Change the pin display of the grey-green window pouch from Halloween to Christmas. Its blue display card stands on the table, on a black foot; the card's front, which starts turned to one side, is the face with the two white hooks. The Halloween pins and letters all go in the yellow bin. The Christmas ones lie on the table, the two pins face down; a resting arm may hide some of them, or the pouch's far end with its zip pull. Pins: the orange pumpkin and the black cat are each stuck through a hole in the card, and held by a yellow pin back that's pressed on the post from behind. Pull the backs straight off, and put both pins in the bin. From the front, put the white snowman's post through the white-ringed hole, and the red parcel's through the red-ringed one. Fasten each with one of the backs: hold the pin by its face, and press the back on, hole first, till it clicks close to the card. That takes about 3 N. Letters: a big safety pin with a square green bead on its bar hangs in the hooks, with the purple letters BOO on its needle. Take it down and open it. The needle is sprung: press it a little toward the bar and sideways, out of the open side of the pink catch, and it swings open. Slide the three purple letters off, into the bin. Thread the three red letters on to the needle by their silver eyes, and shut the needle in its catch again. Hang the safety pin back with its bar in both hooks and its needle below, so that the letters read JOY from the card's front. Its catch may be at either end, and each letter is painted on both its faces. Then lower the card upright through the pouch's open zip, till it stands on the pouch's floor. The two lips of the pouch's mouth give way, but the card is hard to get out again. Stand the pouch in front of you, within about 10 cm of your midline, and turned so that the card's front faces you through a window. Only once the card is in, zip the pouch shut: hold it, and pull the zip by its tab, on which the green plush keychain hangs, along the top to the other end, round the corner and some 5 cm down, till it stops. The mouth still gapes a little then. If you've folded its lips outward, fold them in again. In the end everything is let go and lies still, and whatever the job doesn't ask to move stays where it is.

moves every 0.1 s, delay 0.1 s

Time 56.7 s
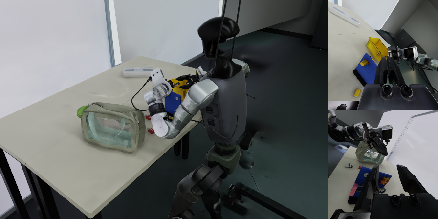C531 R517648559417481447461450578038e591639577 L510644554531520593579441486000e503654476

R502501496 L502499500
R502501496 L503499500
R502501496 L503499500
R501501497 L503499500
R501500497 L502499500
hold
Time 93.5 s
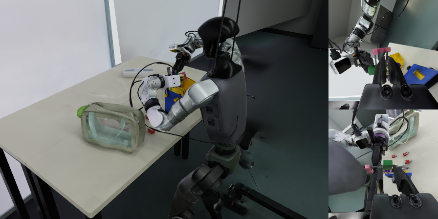C531 R514633556459545421431541559020e575611584 L522637549576515563513592462004e500650483

L502509497511498512497
L503510499511497512497
L503510500511495513497
L503512501506496509514
L503513502502498504507
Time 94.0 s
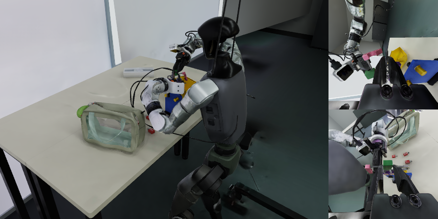C531 R514633555459545420430541559020e575611584 L524641549570518569497597477005e502652482

L497506497496500505506
L492500493493501507500
L490496490491501508500
L496495494495501503500
L496496495496501502500
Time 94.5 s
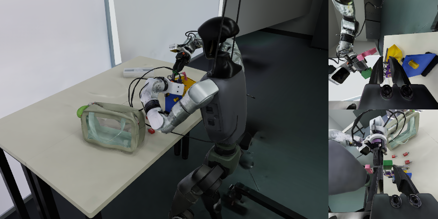C531 R514633555459545420430541559020e575611584 L522643547568530567486595471012e500650481

L496496495496501503500
L494495493495501505500
L494495493494501505500
L494495493494501504500
L495496495496500502500
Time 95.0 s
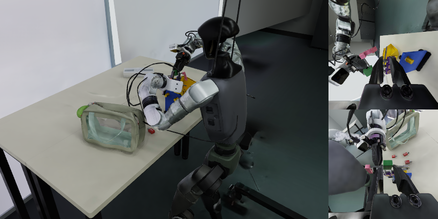C531 R514633555459545420430541559020e575611584 L520642545566540564479591465012e496646480

L498497497e494491494
L499498498e495493495
L499498499
L500497500
L499497500
